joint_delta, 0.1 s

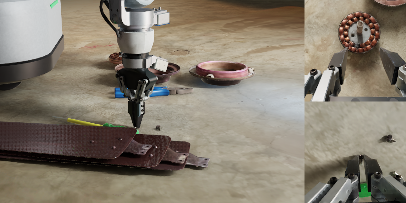R joints 7 40 -126 72 81 -5 -6, 263 -472 12, 0 0 -100, 71 -70 0, 7. L joints 10 -20 90 -128 -65 20 -32, 217 157 196, 30 -30 -90, -70 -71 0, 45. Camera 228 -1454 363, 7 95 -29, 100 -7 0

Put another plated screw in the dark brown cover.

R524491492523490490503493 L500500500500500500500501
